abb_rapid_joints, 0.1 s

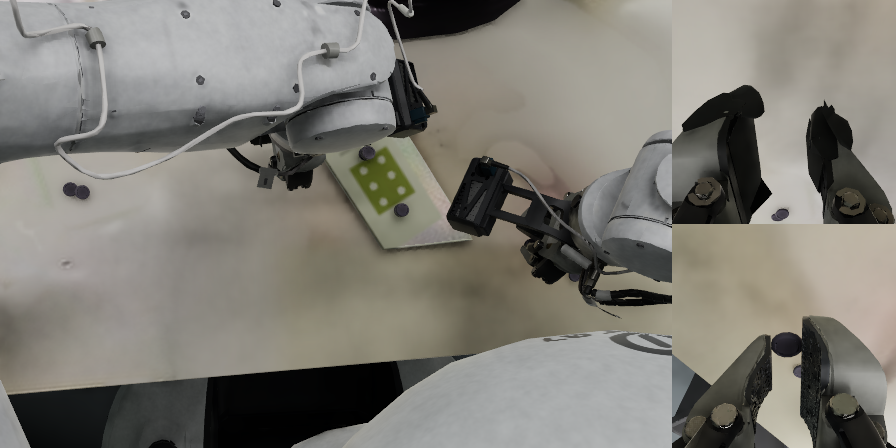R joints -11 -40 -29 -120 -27 19 62, 227 -180 65, 0 0 -100, 89 -45 0, 13. L joints 14 -64 16 -95 26 -3 -66, 319 88 71, 0 0 -100, -98 -19 0, 19. Camera 139 196 842, 14 -20 -97, -3 -98 20
T_ROB_R: MoveAbsJ [-10.9,-40.3,-28.6,-119.8,-26.9,19.2,62.2], vmax, fine, tool0;
T_ROB_R: g_MoveTo 12.6;
T_ROB_L: MoveAbsJ [14.1,-64.1,16.2,-95.3,25.7,-2.6,-65.6], vmax, fine, tool0;
T_ROB_L: g_MoveTo 18.6;

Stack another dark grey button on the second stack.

T_ROB_R: MoveAbsJ [-11.6,-46.0,-26.9,-116.6,-25.1,20.5,63.6], vmax, fine, tool0;
T_ROB_R: g_MoveTo 8.2;
T_ROB_L: MoveAbsJ [13.1,-58.6,17.8,-98.9,27.8,-6.1,-63.8], vmax, fine, tool0;
T_ROB_L: g_MoveTo 18.4;
